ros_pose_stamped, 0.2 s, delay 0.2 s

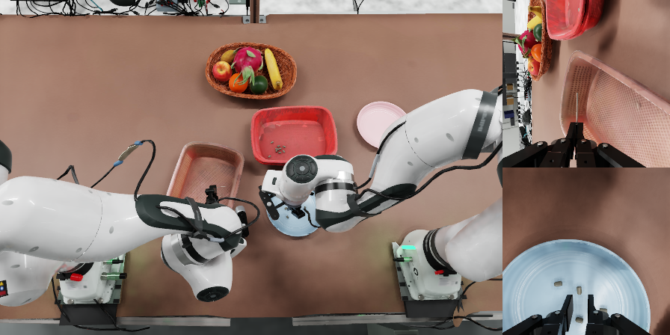R 155 -100 36, 0 0 -100, 89 46 0, 21. L 179 139 137, 82 8 -57, -57 -6 -82, 4. Camera -89 23 1049, 35 0 -94, -1 -100 0
right_pose: {position: {x: 0.1551, y: -0.1001, z: 0.0360}, orientation: {x: 0.520, y: 0.854, z: -0.001, w: 0.002}}
right_gripper: {position: 0.0212}
left_pose: {position: {x: 0.1794, y: 0.1389, z: 0.1374}, orientation: {x: -0.658, y: 0.594, z: -0.310, w: 0.343}}
left_gripper: {position: 0.0044}

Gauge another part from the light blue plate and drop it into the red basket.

right_pose: {position: {x: 0.1531, y: -0.1020, z: 0.0344}, orientation: {x: 0.518, y: 0.855, z: -0.002, w: 0.001}}
left_pose: {position: {x: 0.1793, y: 0.1391, z: 0.1375}, orientation: {x: -0.658, y: 0.594, z: -0.310, w: 0.343}}
left_gripper: {position: 0.0000}
